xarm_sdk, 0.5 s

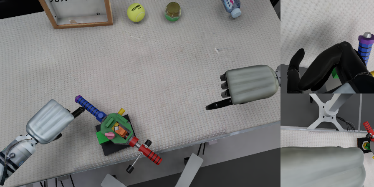R 274 -197 178, -27 24 -93, -4 96 26, 94, tips -23 73 130, -31 154 135, -29 87 77, -41 86 60, -60 81 54. L 340 230 76, -6 -33 -94, 51 -82 26, 92, tips 24 73 132, 41 152 141, 36 84 80, 49 85 63, 64 81 53. Camera 154 62 770, 31 -8 -95, -22 -98 0
right.set_servo_cartesian([274.4, -197.3, 178.4, 164.4, -14.7, -173.8])
right.set_gripper_position(765)
right.move_thumb(-22.6, 72.7, 130.4)
right.move_index(-31.1, 154.4, 134.9)
right.move_middle(-28.7, 87.0, 77.5)
right.move_ring(-40.9, 86.0, 60.1)
right.move_little(-59.9, 80.6, 54.3)
left.set_servo_cartesian([340.4, 230.4, 75.7, 164.5, 12.5, 28.2])
left.set_gripper_position(765)
left.move_thumb(24.1, 72.9, 131.5)
left.move_index(41.4, 151.9, 140.6)
left.move_middle(35.5, 84.2, 80.4)
left.move_ring(48.6, 85.4, 63.4)
left.move_little(64.1, 81.1, 53.1)

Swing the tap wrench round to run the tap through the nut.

right.set_servo_cartesian([274.6, -197.3, 178.3, 164.4, -14.7, -173.8])
right.set_gripper_position(812)
right.move_thumb(-22.5, 73.5, 130.0)
right.move_index(-31.1, 154.2, 134.9)
left.set_servo_cartesian([376.2, 173.0, 74.5, 163.1, 27.6, 22.7])
left.set_gripper_position(827)
left.move_thumb(24.0, 73.7, 131.1)
left.move_index(41.5, 151.7, 140.6)
left.move_little(64.2, 81.1, 53.2)
